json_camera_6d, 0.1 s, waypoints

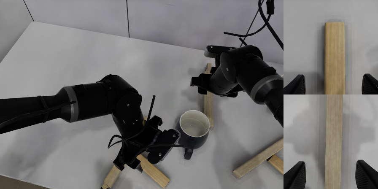R 202 -10 662, 4 24 97, 99 11 -7, 50. L 12 153 562, 24 69 69, -63 65 -42, 56. Camera 625, 0 -55 -83
{"right": {"position": [0.202, -0.010, 0.662], "rotation": [0.120, -0.964, 0.238, 0.992, 0.107, -0.066], "gripper": 0.050}, "left": {"position": [0.012, 0.153, 0.562], "rotation": [0.734, 0.334, -0.591, -0.635, 0.646, -0.424], "gripper": 0.056}}

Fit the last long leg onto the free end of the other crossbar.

{"right": {"position": [0.207, -0.015, 0.659], "rotation": [0.130, -0.967, 0.220, 0.991, 0.117, -0.070], "gripper": 0.051}, "left": {"position": [0.012, 0.156, 0.557], "rotation": [0.730, 0.323, -0.602, -0.639, 0.635, -0.434], "gripper": 0.057}}
